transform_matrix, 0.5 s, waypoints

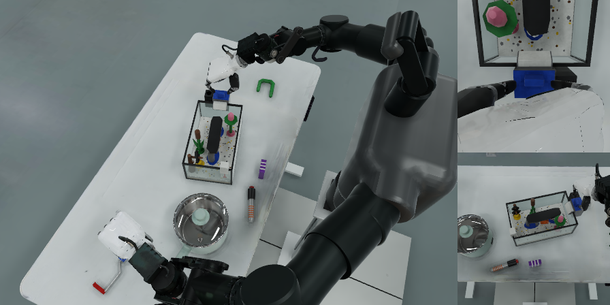R 479 -140 153, -4 14 -99, 96 27 0, 41, tips -30 94 192, -31 167 206, -32 117 142, -51 122 141, -69 129 139. L 473 389 201, 26 -34 -90, 92 -19 34, 46, tips 11 91 200, 12 166 210, 20 115 147, 38 118 146, 56 125 146. Camera 148 525 1002, 21 -46 -86, -91 -41 0
right matrix: -0.272 0.962 -0.041 0.479 0.951 0.275 0.143 -0.140 0.149 0.000 -0.989 0.153; gripper: 0.041; thumb: -0.030 0.094 0.192; index: -0.031 0.167 0.206; middle: -0.032 0.117 0.142; ring: -0.051 0.122 0.141; little: -0.069 0.129 0.139
left matrix: 0.289 0.921 0.262 0.473 0.919 -0.191 -0.345 0.389 -0.267 0.340 -0.901 0.201; gripper: 0.046; thumb: 0.011 0.091 0.200; index: 0.012 0.166 0.210; middle: 0.020 0.115 0.147; ring: 0.038 0.118 0.146; little: 0.056 0.125 0.146

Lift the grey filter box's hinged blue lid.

right matrix: -0.268 0.963 -0.039 0.479 0.952 0.271 0.142 -0.140 0.147 0.001 -0.989 0.143; gripper: 0.040
left matrix: 0.289 0.921 0.261 0.473 0.919 -0.191 -0.345 0.389 -0.268 0.339 -0.902 0.200; gripper: 0.049
